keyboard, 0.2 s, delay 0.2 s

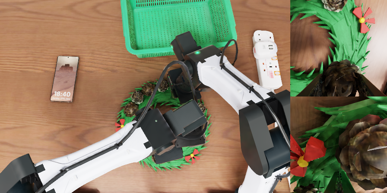R 103 856 290, -21 98 -3, 33 5 -94, 0. L 71 766 127, 20 98 6, 22 1 -97, 35. Camera 899, 1 95 32, 100 -1 0

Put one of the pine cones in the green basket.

L> a37 r1 w45 i3 j1 x35
